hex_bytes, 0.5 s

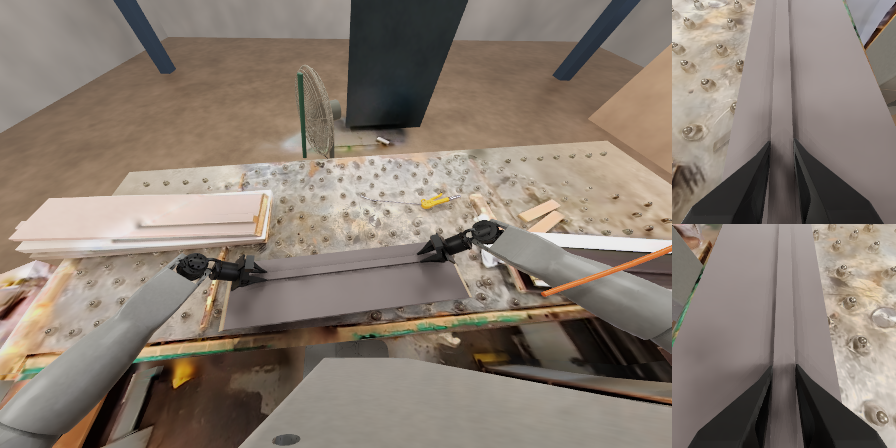R 319 657 275, -70 71 -8, -12 0 99, 27. L -258 659 205, 71 70 9, 12 0 -99, 27. Base. Camera 724, 0 84 54, 100 0 0

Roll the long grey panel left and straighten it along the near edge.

8107F17FF804800801D107F380D8117F8806808FFF800800800
